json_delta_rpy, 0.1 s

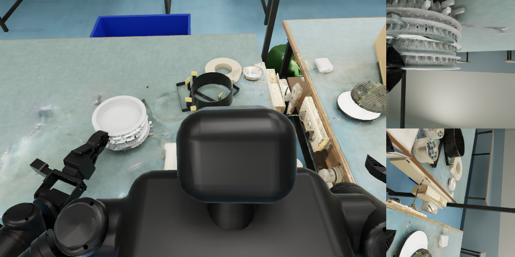R 268 -433 144, 88 38 -28, 40 -91 4, 94. L 364 348 98, 92 -38 -1, 1 0 100, 4. Camera -155 44 769, 63 3 -78, 0 -100 -3

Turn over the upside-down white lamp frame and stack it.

{"left": {"position": {"x": 0.5, "y": 1.4, "z": -0.7}, "rotation": {"roll": -0.1, "pitch": -0.3, "yaw": -0.8}, "grip": 0.00}}
